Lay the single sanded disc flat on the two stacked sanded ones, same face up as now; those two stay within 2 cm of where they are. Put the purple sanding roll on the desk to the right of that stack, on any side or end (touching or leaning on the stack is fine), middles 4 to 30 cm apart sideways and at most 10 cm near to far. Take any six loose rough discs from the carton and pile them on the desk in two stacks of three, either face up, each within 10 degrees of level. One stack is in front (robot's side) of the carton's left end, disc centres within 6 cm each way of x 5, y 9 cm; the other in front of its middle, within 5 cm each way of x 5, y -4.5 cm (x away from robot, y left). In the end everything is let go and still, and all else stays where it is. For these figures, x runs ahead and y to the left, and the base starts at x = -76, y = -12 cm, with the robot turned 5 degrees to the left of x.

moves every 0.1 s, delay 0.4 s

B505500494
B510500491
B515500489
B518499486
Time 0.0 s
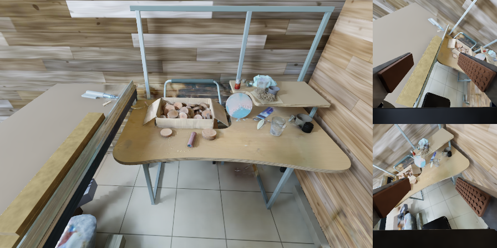C538 R626566332501564577585541466076 L367562332501562578588462529074 E500537

B519499485
B519499485
B519499485
B519499485
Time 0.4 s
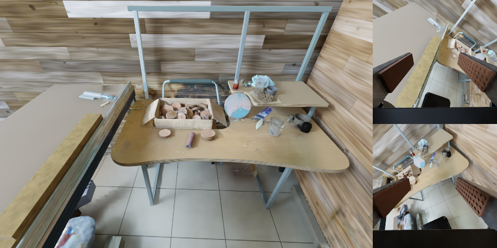C538 R626566332501563577585541466076 L367562333501562578588462529074 E500537

B519499485
B519498485
B519498485
B519498485
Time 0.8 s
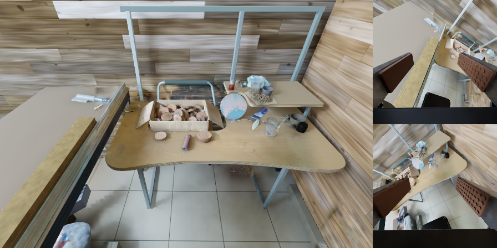C538 R625562332502563577584541465076 L367558336502562578588462528074 E500537

B519498486
B519499486
B519499485
B519499485
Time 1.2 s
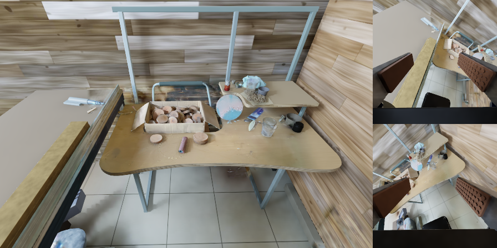C537 R632563333501563577585541465076 L373560335502562578588462529074 E500537

B519498485
B519498485
B519498485
B520498486
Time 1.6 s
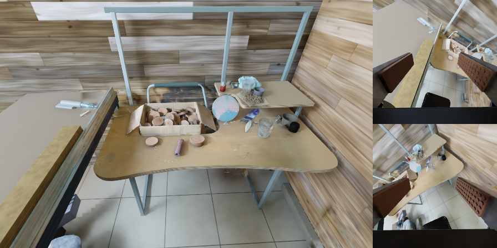C538 R628566332502563577584541464076 L369562337503562578588462528074 E500537

B520498486
B520499485
B519499485
B519499485
